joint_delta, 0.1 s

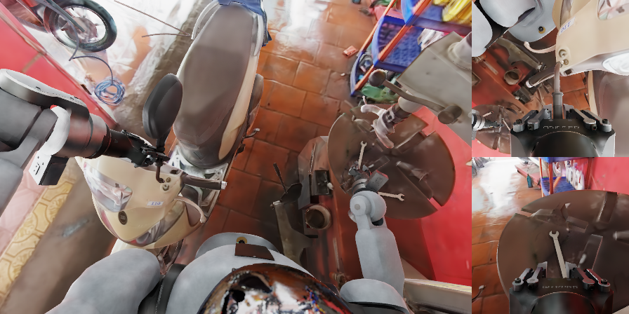R joints -85 53 34 115 62 -33 42, 472 -440 62, 73 -30 -62, -41 -91 -4, 31. L joints 44 80 -9 -126 64 -36 -60, 277 232 440, 22 -36 -91, 57 80 -18, 19. Camera 95 34 962, 36 4 -93, 12 -99 0

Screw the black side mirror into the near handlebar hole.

R512492497483510501494501 L500502499495509505498481
